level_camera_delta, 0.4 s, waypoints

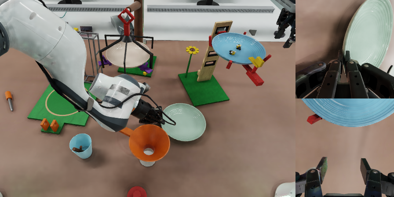R 515 387 625, 0 100 1, -12 -1 99, 54. L 83 703 464, 71 70 1, 70 -71 0, 4. Camera 728, 2 76 65, 100 -3 0

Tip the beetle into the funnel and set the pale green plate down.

R500500500500500500499 L491500501501498502496
